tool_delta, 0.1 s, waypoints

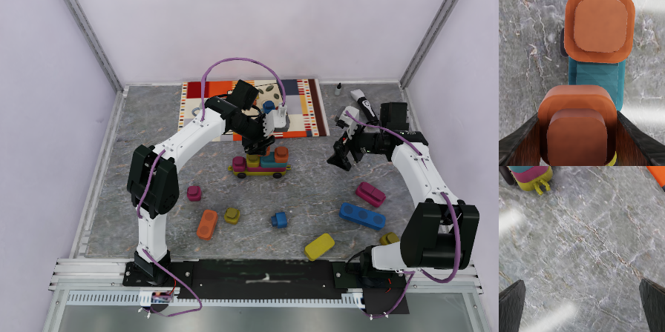R 232 790 493, -70 57 42, 52 1 86, 74. L 21 814 527, 66 75 6, 4 4 -100, 42. Camera 951, -3 87 49, 100 3 0

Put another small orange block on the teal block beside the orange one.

R499500500500499500501 L503508508497499503482
